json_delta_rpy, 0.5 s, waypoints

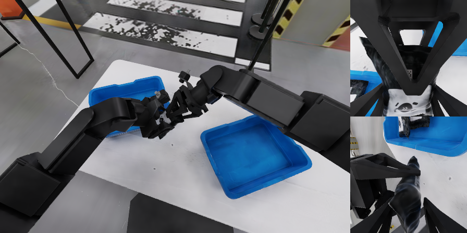R 460 28 181, -27 72 -64, 22 -60 -77, 43. L 458 49 157, 25 -70 -67, -94 -34 -1, 60. Base. Camera 217 24 600, 50 0 -87, 0 -100 0

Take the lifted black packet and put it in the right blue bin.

{"right": {"position": {"x": 0.0, "y": -0.7, "z": 0.7}, "rotation": {"roll": -0.1, "pitch": 0.0, "yaw": 0.0}, "grip": 0.20}, "left": {"position": {"x": -0.3, "y": 0.1, "z": 0.0}, "rotation": {"roll": 0.1, "pitch": 0.0, "yaw": -0.1}, "grip": 0.30}}
